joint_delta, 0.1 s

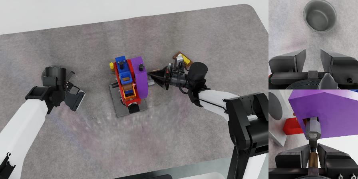R joints 3 127 65 51 -62 88, 480 -118 111, 41 91 -9, 17 3 99, 15. L joints -13 114 87 -36 -20 123, 483 251 90, 49 23 -84, 70 -68 22, 29. Camera 162 1 748, 38 -6 -92, -16 -99 0

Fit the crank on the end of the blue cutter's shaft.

R509499497509511508485 L500500500500500500499
